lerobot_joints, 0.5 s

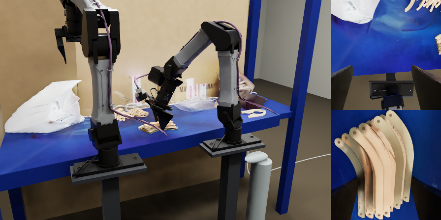R joints 32 95 53 -31 -23 -49, 245 -31 18, 3 47 -88, 99 -10 -2, 76. L joints 11 86 112 -88 6 9, 275 270 306, 48 -1 -88, 0 -100 1, 87. Camera -814 358 455, 88 -35 -32, -37 -93 0
{"right_j1.pos": 31.7, "right_j2.pos": 95.0, "right_j3.pos": 52.8, "right_j4.pos": -30.8, "right_j5.pos": -22.7, "right_j6.pos": -49.1, "right_grip.pos": 88, "left_j1.pos": 10.8, "left_j2.pos": 85.5, "left_j3.pos": 111.6, "left_j4.pos": -87.9, "left_j5.pos": 5.6, "left_j6.pos": 9.2, "left_grip.pos": 100}

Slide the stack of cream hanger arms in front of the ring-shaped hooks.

{"right_j1.pos": 32.8, "right_j2.pos": 97.5, "right_j3.pos": 53.4, "right_j4.pos": -28.3, "right_j5.pos": -24.2, "right_j6.pos": -50.8, "right_grip.pos": 100, "left_j1.pos": 10.8, "left_j2.pos": 85.5, "left_j3.pos": 111.6, "left_j4.pos": -87.9, "left_j5.pos": 5.6, "left_j6.pos": 9.2, "left_grip.pos": 100}
